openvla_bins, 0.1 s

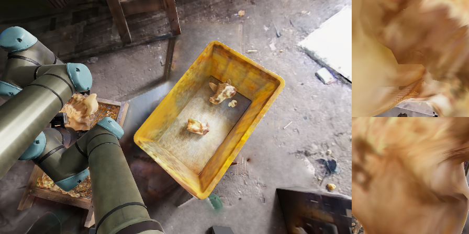R -412 74 710, -14 1 99, 98 -14 14, 60. L -405 -113 729, 6 30 95, -100 4 5, 18. Camera 967, -6 -26 -96

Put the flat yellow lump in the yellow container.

129 128 127 128 127 129 174 130 128 126 129 128 128 13
